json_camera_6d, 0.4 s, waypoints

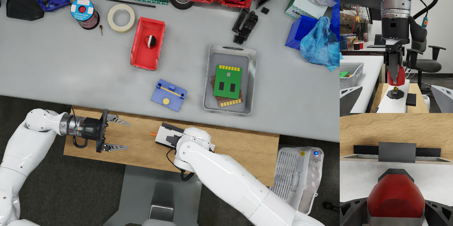R 58 114 916, 0 5 100, -95 -32 2, 46. L -141 80 862, 99 16 -1, -16 99 -6, 67. Camera 1004, 0 -6 -100
{"right": {"position": [0.058, 0.114, 0.916], "rotation": [-0.325, 0.944, -0.050, -0.946, -0.325, 0.018], "gripper": 0.046}, "left": {"position": [-0.141, 0.080, 0.862], "rotation": [-0.002, -0.056, -0.998, -0.155, 0.986, -0.055], "gripper": 0.067}}

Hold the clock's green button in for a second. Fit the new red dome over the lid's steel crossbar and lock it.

{"right": {"position": [0.059, 0.114, 0.935], "rotation": [-0.327, 0.944, -0.054, -0.945, -0.326, 0.018], "gripper": 0.000}, "left": {"position": [-0.141, 0.080, 0.862], "rotation": [-0.001, -0.056, -0.998, -0.155, 0.986, -0.056], "gripper": 0.068}}
